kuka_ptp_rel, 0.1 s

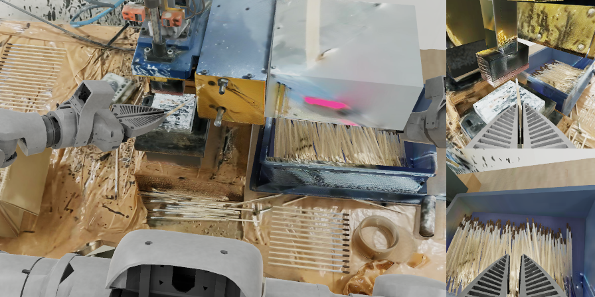R joints -42 -60 -22 -85 73 -60 9, 627 -324 158, 52 37 -77, 21 -93 -31, 15. L joints 88 58 -10 -122 -46 33 -29, 525 166 247, 60 -64 -48, -73 -68 1, 4. Camera -172 -56 1147, 57 7 -82, 12 -99 0

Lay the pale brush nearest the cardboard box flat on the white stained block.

R: GRIP(16.0)
L: PTP_REL {A1 -0.42, A2 -0.02, A3 0.39, A4 0.26, A5 0.08, A6 -0.18, A7 -0.15}
L: GRIP(0.6)
